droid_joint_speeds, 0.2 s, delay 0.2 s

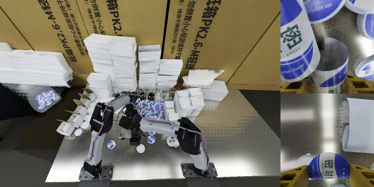R joints 64 118 94 -59 -4 -24, 172 74 68, 0 14 -99, 100 -2 -1, 48. L joints -28 129 102 -70 13 -8, 338 88 29, -21 -14 -97, -30 -93 20, 33. Camera -95 18 826, 66 1 -75, -2 -100 -3

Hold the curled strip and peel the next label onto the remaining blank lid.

[0.10, -0.02, -0.03, -0.07, 0.05, 0.00, 0.56, 0.00, 0.00, 0.00, 0.00, 0.00, 0.00, 0.71]
